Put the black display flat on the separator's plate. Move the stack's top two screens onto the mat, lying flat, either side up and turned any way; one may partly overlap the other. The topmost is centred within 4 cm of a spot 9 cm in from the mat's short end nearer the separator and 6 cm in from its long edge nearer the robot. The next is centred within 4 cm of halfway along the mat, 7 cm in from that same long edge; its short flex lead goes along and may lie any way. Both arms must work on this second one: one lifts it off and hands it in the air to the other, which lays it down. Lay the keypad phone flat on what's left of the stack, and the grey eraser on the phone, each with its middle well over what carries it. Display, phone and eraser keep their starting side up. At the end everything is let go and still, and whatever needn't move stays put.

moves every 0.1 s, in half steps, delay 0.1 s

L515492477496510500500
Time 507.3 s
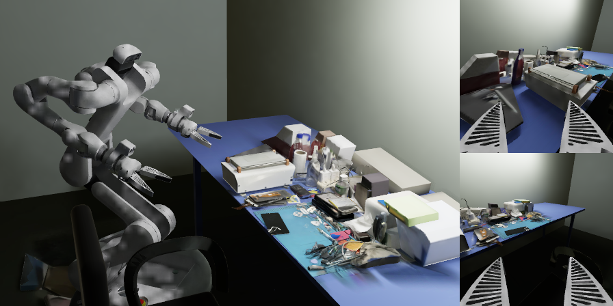C520 R438679643586537465462499407120e305608722 L485676766587537468466499406119e335609808

L532482454489522500500
L540474436487526499500e544600580
L542472429489526498500e560608589
L537478427493528498500
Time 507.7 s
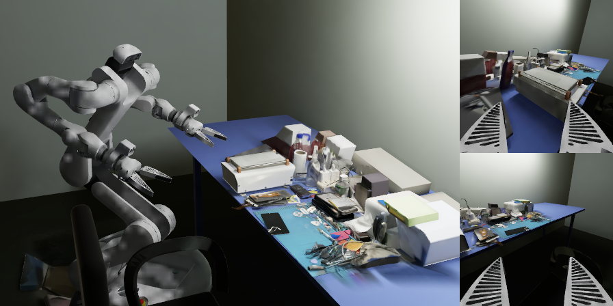C520 R438679643586537465462499407119e305608722 L491674757581535453452492412119e342624817

L538478429495526498500
L538478429496524500500
L537478427496524500500
L536480425497524499500e627604543
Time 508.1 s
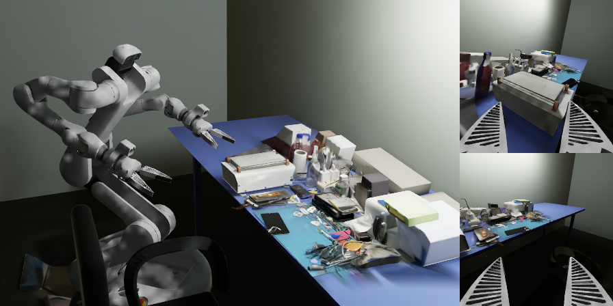C520 R438679643586537465462499407119e305608722 L498672744571534439438489422119e359646827

L538486429500524500500e640590540
L538490430504522500500
L528488455504514499500
L526488454501514497500
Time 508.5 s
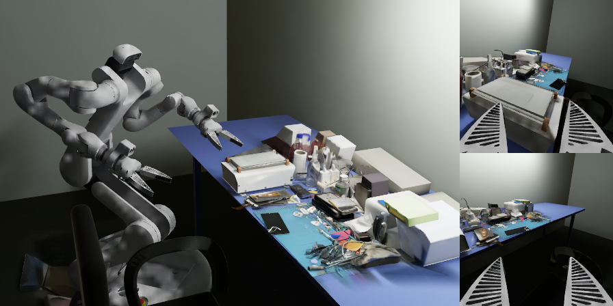C520 R438679643586537465462499407119e305608722 L504670732562536430428489431119e384662832

L527496441503518501500
L535496432504520500500e646526510
L528492455504512499500e604504517
L527496458508510499500
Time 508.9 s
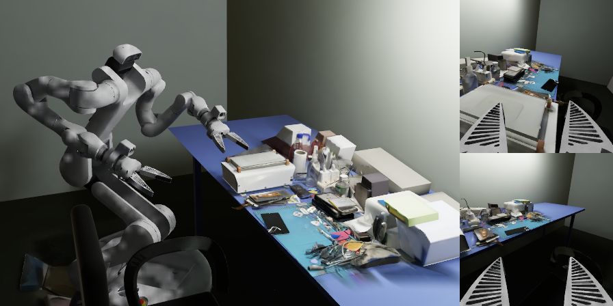C520 R438679643586537465462499407119e305608722 L509669720553537424421489439119e406667832

L525502442509516501500
L536494436508518499500e634490493
L528494460506510498500e591478505
L529498462508508499500
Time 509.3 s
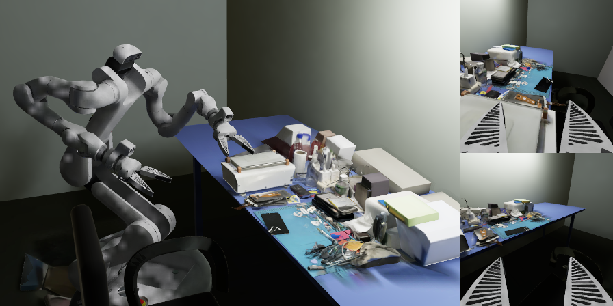C520 R438679643586537465462499407119e305608722 L513671709545542421416491447119e428666830

L525502442511512500500
L535496438513512500500e619466475
L535496438513512500500e619458469
L543498444515510499500
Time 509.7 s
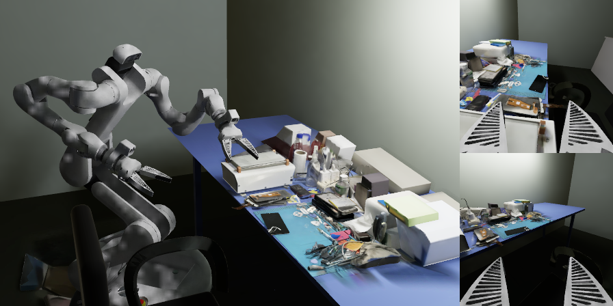C520 R438679643586537465462499407119e305608722 L517673696537549421411493454119e447662825

L537498437515510501500
L526490456508506499500
L530494461510502498462
L524512444517504505462e589432457
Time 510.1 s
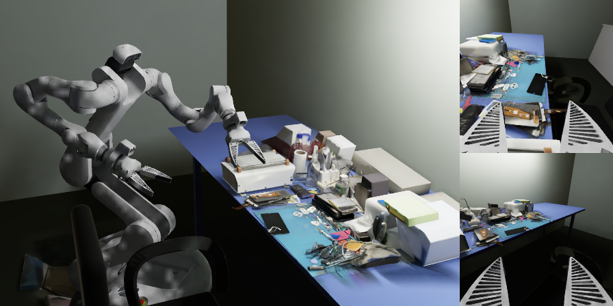C520 R438679643586537465462499407119e305608722 L520676685531557424409495459099e465654816

L535504440518504504482e596418443
L542486463510500498505
L533490456508502499500
L521514441511504502500e552448438
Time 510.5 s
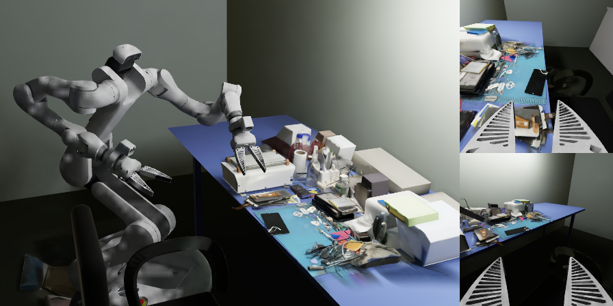C520 R438679643586537465462499407119e305608722 L524679675527566430408497461079e479642806

L527512435513504501500e555438429
L526492454507502502500
L525494452504504500500
L524516442506508500500
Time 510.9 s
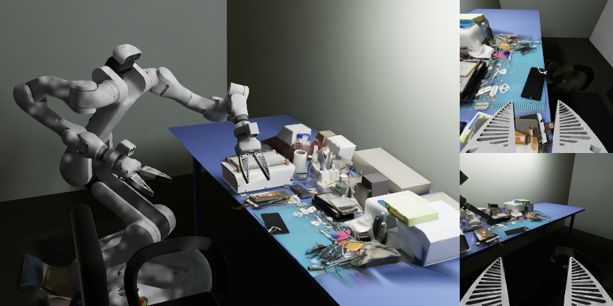C520 R438679643586537465462499407119e305608722 L528683665523572435407498464079e487633795

L528514432504508500500e531428446
L523498453e524436468
L532492454499504496500
L529512445501510497500
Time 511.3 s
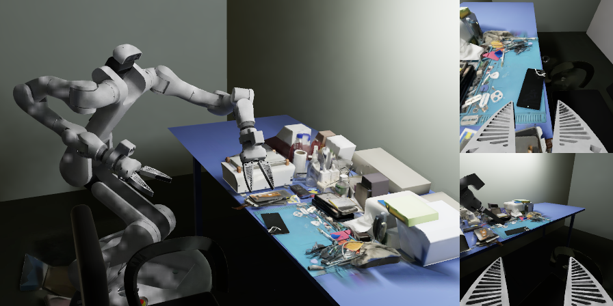C520 R438679643586537465462499407119e305608722 L531688655520575436405498469079e491623785

L529516434501512497500
L523502451499508498500
L519508454497508499500
L521520454497508499500
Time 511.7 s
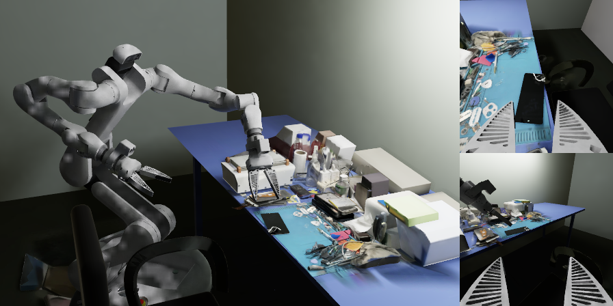C520 R438679643586537465462499407119e305608722 L535692646516575436403499475079e493617776

L518520457499508498500
L514514463499506496500
L511504472
L506508483497504499500
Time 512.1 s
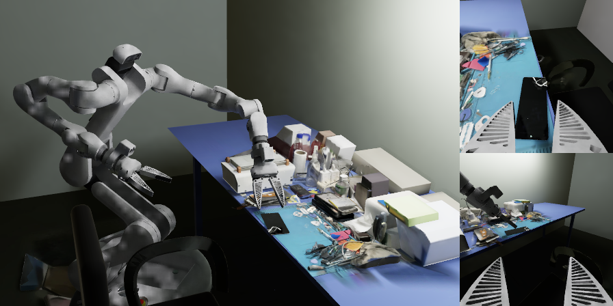C520 R438679643586537465462499407119e305608722 L538697638513575435402500480079e492615767

L506514487
L507516491
L503512490
L502512493
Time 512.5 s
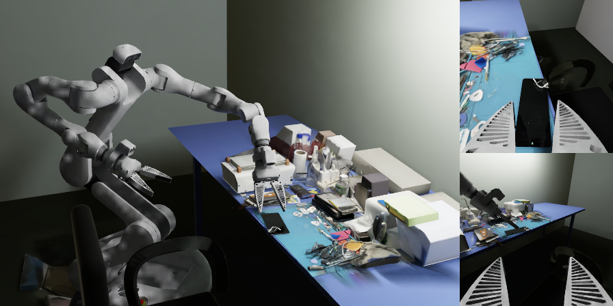C520 R438679643586537465462499407119e305608722 L539700637513574434402500481079e491615765

L500510494500502500500
L502510495
L504508494
L504506494
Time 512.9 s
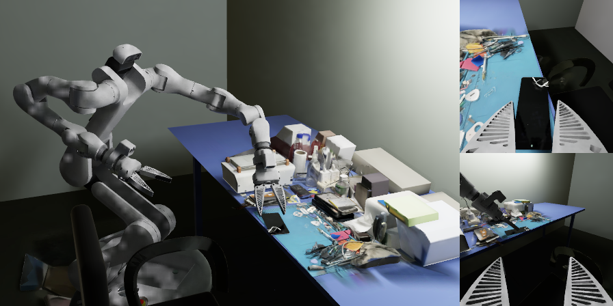C520 R438679643586537465462499407119e305608722 L539702636512575435402500482079e491615763

L502504495
hold
hold
hold
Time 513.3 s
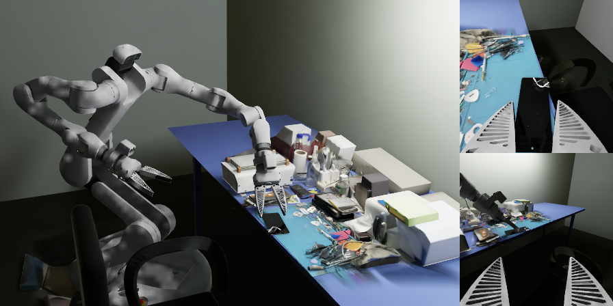C520 R438679643586537465462499407119e305608722 L539703635512574434402500482079e490615762

hold
L503504501500504500500
L506506500
L511502500499502498500
L506502498
L502506499
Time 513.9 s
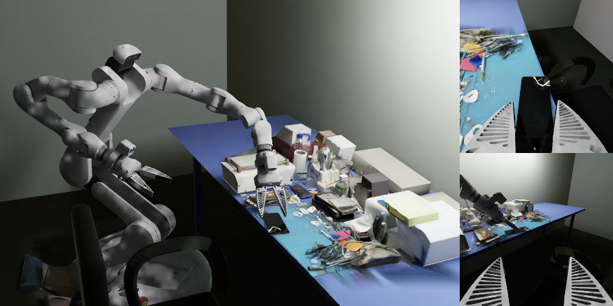C520 R438679643586537465462499407119e305608722 L540704635511574434401500484079e490615761

L501510502
L500508500
L501510502
L500510500
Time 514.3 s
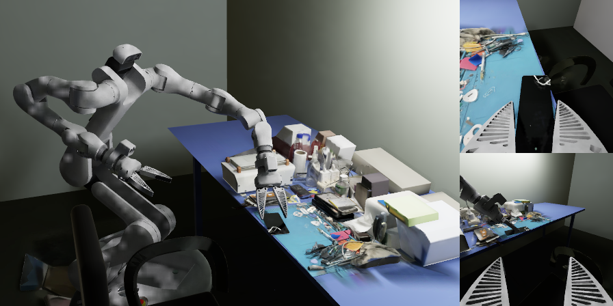C520 R438679643586537465462499407119e305608722 L540705635511574434401501484079e490616761

L500512500
L500508500
L498506501
L500506500
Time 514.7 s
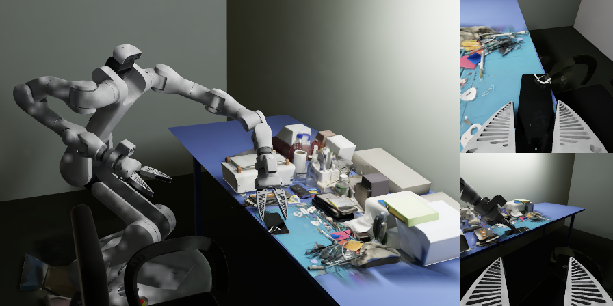C520 R438679643586537465462499407119e305608722 L540707635511574434401500484079e490617760

L500506500
L500506500
L500506500
L500500500
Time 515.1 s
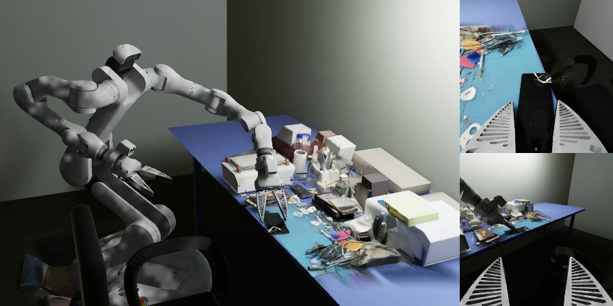C520 R438679643586537465462499407119e305608722 L540708635511574434401501484079e489617760

hold
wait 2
L500500500500500500495
L500500500500500500495
L500500500500500500491
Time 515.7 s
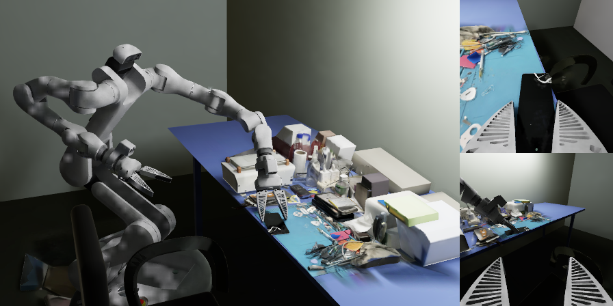C520 R438679643586537465462499407119e305608722 L540708635511574434401501484077e489617760

L500500500500500500491
L500502500500500500491
L503502501500500500491
L503502501500498500491
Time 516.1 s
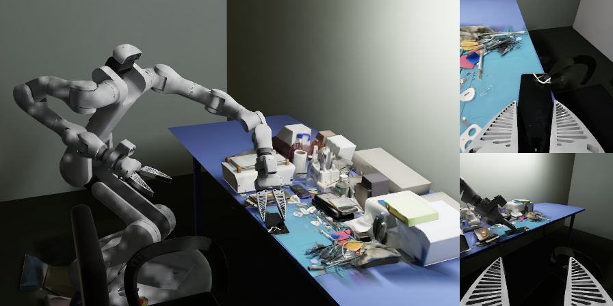C520 R438679643586537465462499407119e305608722 L540707635511574434401500484067e489617760

L503502501500498500495
L501502502500500500495
L501502502500500500495
L501502502500500500506
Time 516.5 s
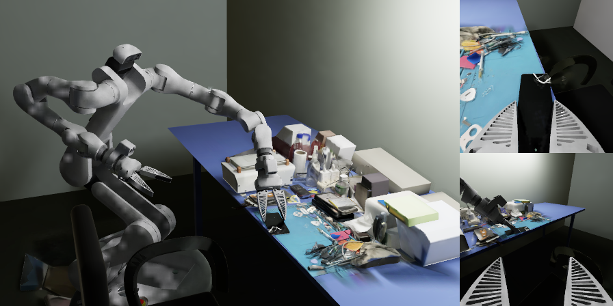C520 R438679643586537465462499407119e305608722 L540707635511574434401501484067e490617762

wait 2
L502476510500494500500
L502450518497488499500
L501446538493478498500
L502462557493470498500
L500484570498468501500
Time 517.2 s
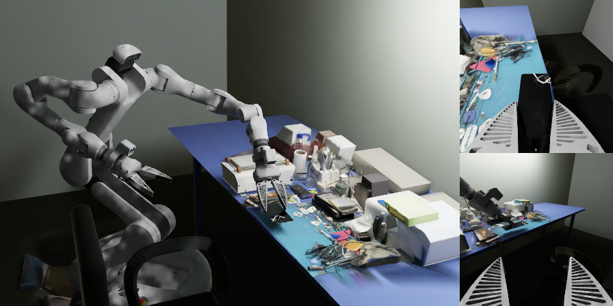C520 R438679643586537465462499407119e305608722 L542696641523571433405501469067e491622772

L498492569498466501500
L496490563500466500500e477572541
L490492559501470504500
L489484551504472505500
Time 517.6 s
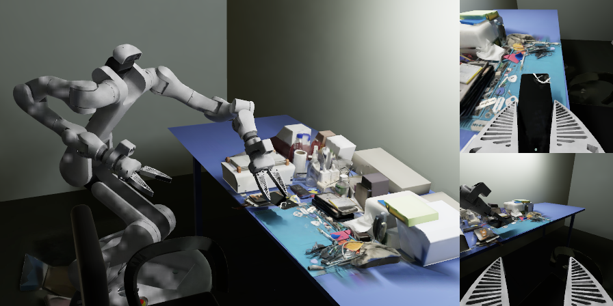C520 R438679643586537465462499407119e305608722 L544692653538570439415501448067e489633782

L492478548504472505500
L490474538504478505500e497506499
L493474532504480505500e511478507
L514464531501480502500
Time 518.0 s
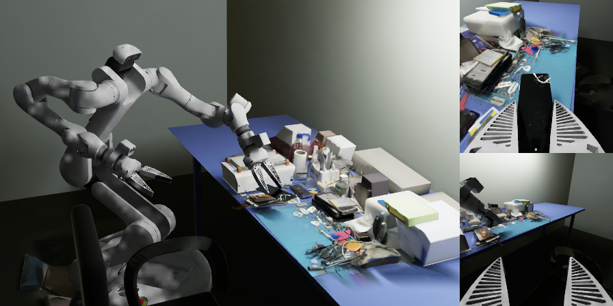C520 R438679643586537465462499407119e305608722 L542688664546574451427500432067e487633784

L514466527501484502500
L537446544499480498500e538330539
L546426545499476496500
L541418549497472497500
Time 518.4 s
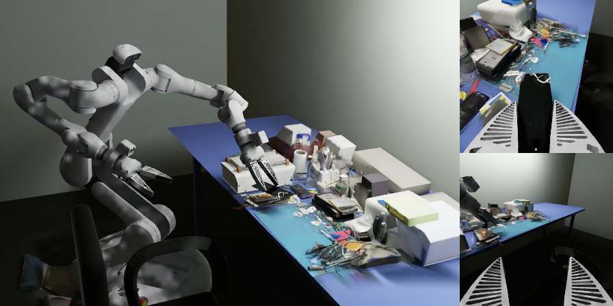C520 R438679643586537465462499407119e305608722 L541688671547578459435500424067e493611789

L533420554497472499500
L530426534494480496500
L519438535494482496500
L502462557497478499500e477400513
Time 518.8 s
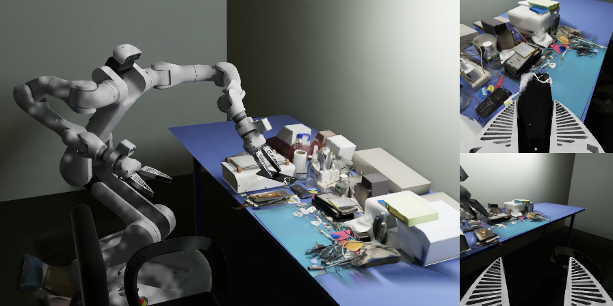C520 R438679643586537465462499407119e305608722 L543681682552579467447499415067e492587791

L507450559497474497500e472396510
L504438552493474494500
L493452556495474493500
L490460553495476493500e462414490
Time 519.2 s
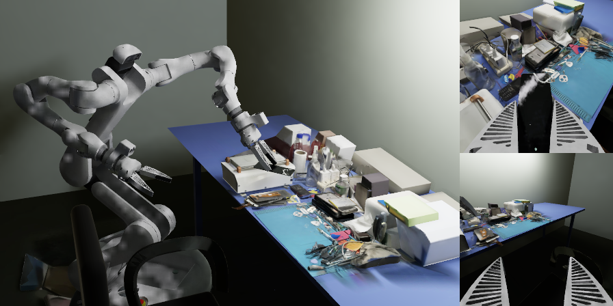C520 R438679643586537465462499407119e305608722 L542677695556579476462499407067e488573792

L488458549497476492500
L481464552497474492500
L481472546497478492500
L479476546500478494500e460440461
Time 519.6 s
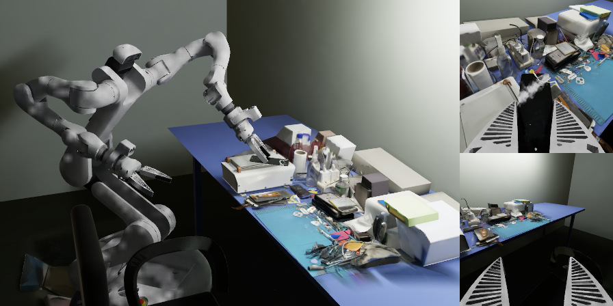C520 R438679643586537465462499407119e305608722 L539673707562577486480499402067e481559788

L476484558502474495500e459442451
L482480543501478491500
L483492536500482494500
L482506537501484497500
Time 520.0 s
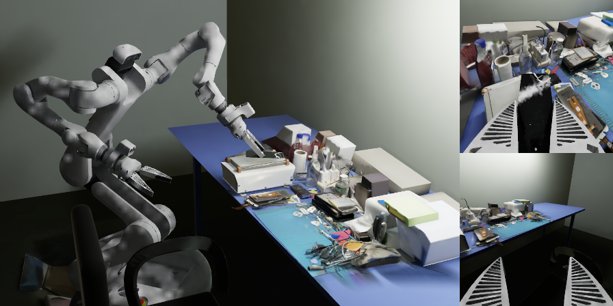C520 R438679643586537465462499407119e305608722 L534671718566575498496500400067e475550781

L485506533501486497500
L488504526501488497500
L493502515499492498500
L495506510
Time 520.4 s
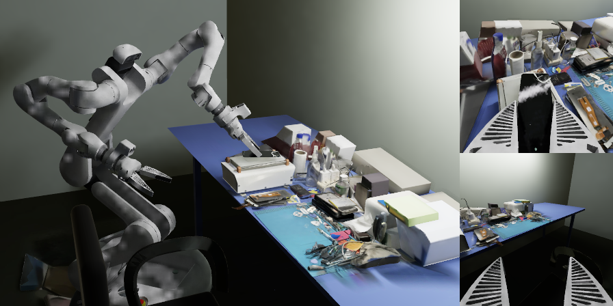C520 R438679643586537465462499407119e305608722 L531673724567574504505501400067e474549777

L495510508499496498500
L497512503
L497510503
L497508503502498499500
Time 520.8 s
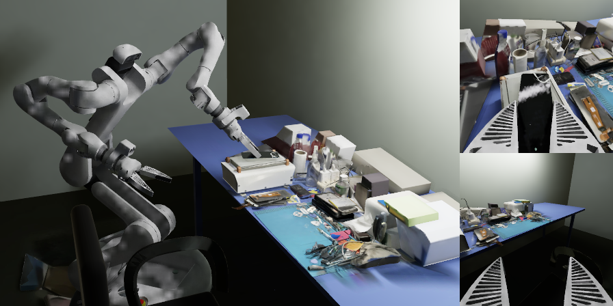C520 R438679643586537465462499407119e305608722 L530676726567574506508501400067e475551774

L498508501
L499508503
L500506504500496500500
hold
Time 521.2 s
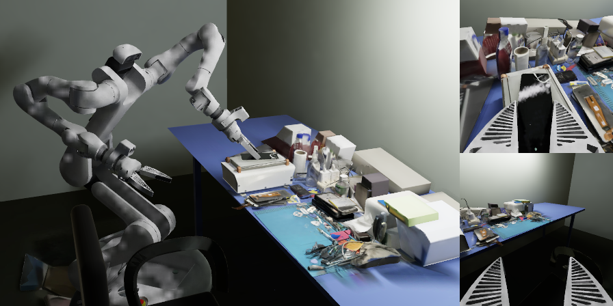C520 R438679643586537465462499407119e305608722 L530677726567574507509502400067e475551773

hold
hold
hold
R530506502504490499500 L502502499
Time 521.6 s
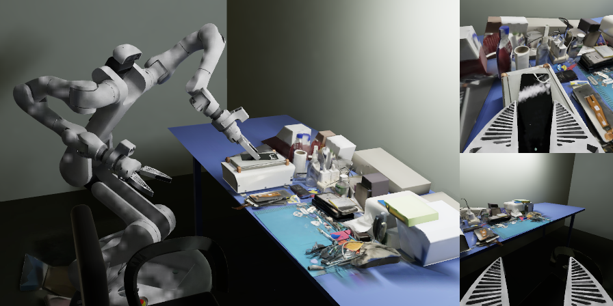C520 R438679643586537465462499407119e305612720 L530677726567574508509502400067e475552772

R559514504506480498500 L502506499
R555504503505484496500 L500508500
R558502506505482496500e498598437 L500504500500502500521
R569508509506478500500e506622412 L501500497497502499521
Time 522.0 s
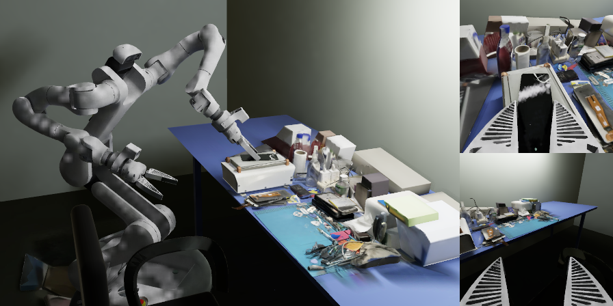C520 R448682643590538476473503404119e305628712 L530679727567574508510502401073e476552772

R579510511506474500500 L501498497497502499513
R552500508502484499500
R554502508501484502500 L500498496
R564508513503478503500
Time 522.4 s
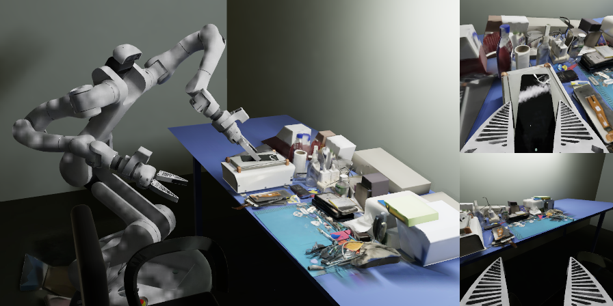C520 R458684645591540488485506401119e308646698 L530678727567574507510501400085e476552772

R577508512503474503500 L499498498
R553500506501484502500e547562412
R552498508500486504500e556552409 L500488500500502500500
R561508516501480508500 L500480500500506500500
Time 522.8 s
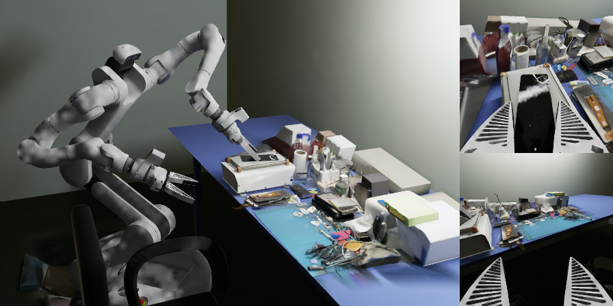C520 R469686648591542502498509400119e319662680 L530678726567574507509501400085e475552773

R575508513499476509500 L500476500500508500500
R551498505498486505500 L500484500
R550496509496486508500 L499482498502510499500
R561506520498482511500 L497478497502516499500
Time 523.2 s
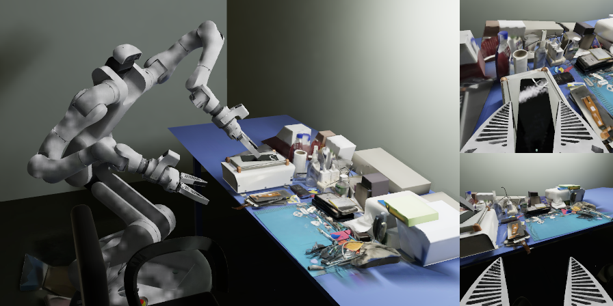C520 R480688651587548513510510401119e335671662 L530674726568573504505500400085e473549777

R574504515494482513500 L494472496499518498500
R551496505496488506500e572496424 L497480497499512498500
R551494505496490506500e567486428 L497488497499514498500
R559508515495488510500 L495494498499522498500
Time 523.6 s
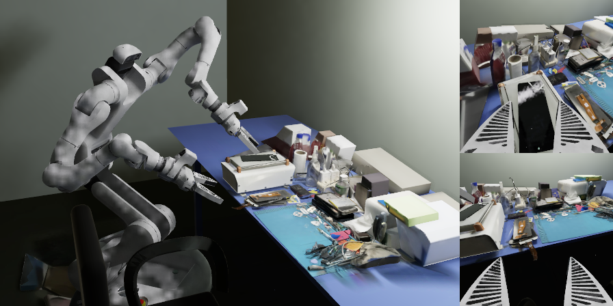C520 R492691656580556523521511403119e356674646 L530670725569572495493500400085e470544783

R571504514493486511500 L492492496499524498500
R552494502496492506500 L494492496499516498500
R552492502496494506460e572474452 L492492495499516496500
R558508519496492512460e588468450 L486492492499520496500
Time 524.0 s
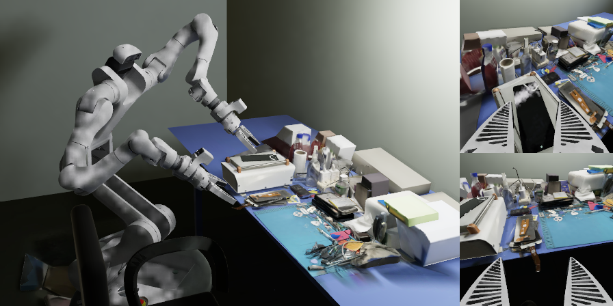C520 R501693660574561528528510404109e371672638 L529669725569571486481500402085e467542788

R573502507492492512481 L483488489499524496500
R552490498495496504505 L491490493499516496500e478482504
R553486506495498504500 L492492495500514496500e480484499
R558502525494496513500e594458476 L490490497500520494500
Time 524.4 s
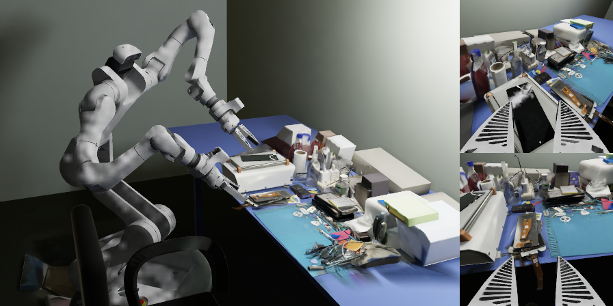C520 R512697665566569530532510406078e390665631 L526667723568569475466500406085e463539791

R570492523492494514500e607442471 L488490496499522492500
R580478504487498511500 L490492495500522494500
R579474518488500513500 L493492494498520494500
R568470516491500510500 L495494498499516496500
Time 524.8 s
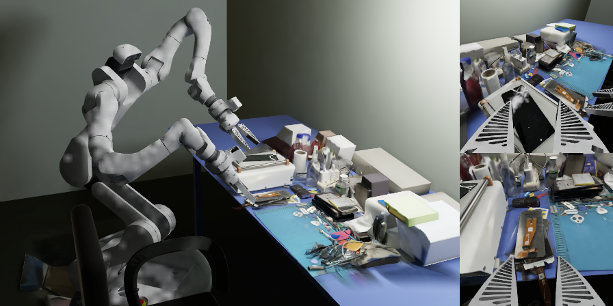C520 R521700671556578528534509406078e407657629 L525666722567566465454500411085e461538792

R568464516488500513500e606410504 L496498500499506498500e501506525
R562474528485498518500e615394517
R569454513486500509500 L499504503
R557460517488500509500 L499504503
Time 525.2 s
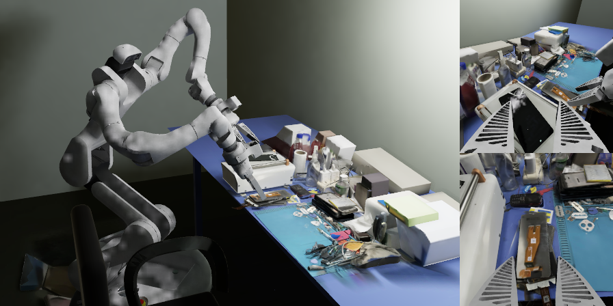C520 R531698676545586522534506406078e428641632 L524665722566564461449500414085e461538795

R538484527488498513500 L499504503
R536480523489498510500 L499502503e505508519
R528480517494498507500 Le505510524
R519492512497500503500
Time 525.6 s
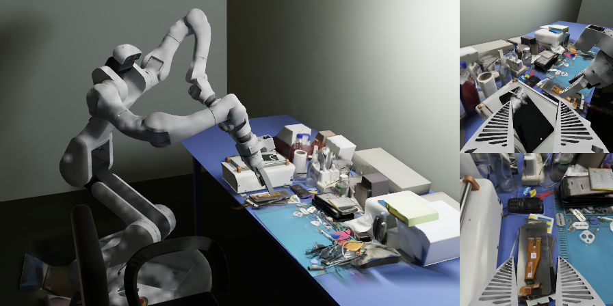C520 R538696680537592515535502406078e441629640 L524666722566565462450500414085e461539796

R513504506496500501500
R507510506e508470497
R507508506497500503500e505466492
R516490498 Le505512526
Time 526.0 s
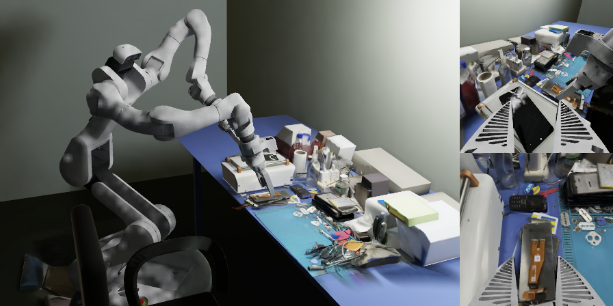C520 R538700681534593513535501406078e443625642 L524666722566564462450500414085e462539798

R514494503 Le507514530
R505506507
R506508504498500501500e506474498
R503506503e506472498
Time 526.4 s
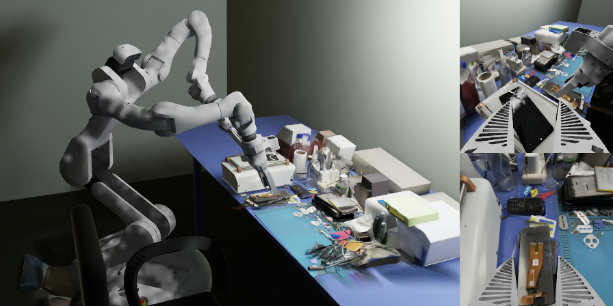C520 R539702682533594512535500406078e444622642 L524666722566564462450500414085e462541801

R515482499 Le504508516
R507490502 Le504508516
hold
hold
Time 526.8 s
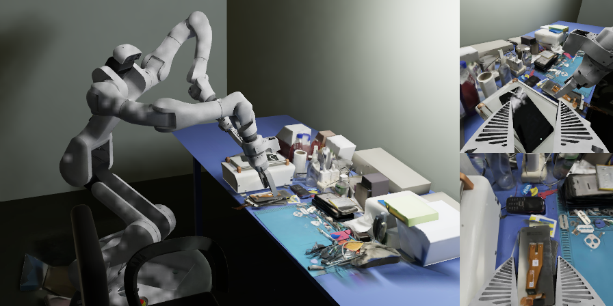C520 R541700682534593512534499406078e445619642 L524666722566564462450500414085e463542802

hold
hold
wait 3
R497508499
R495514498
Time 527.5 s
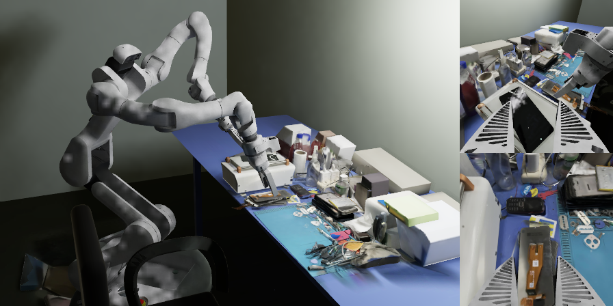C520 R541700682534593512535499406078e445619641 L524666722566564462450500414085e463542802

R495516498
R496518495e498484490
R498516494e498478488
R509496497
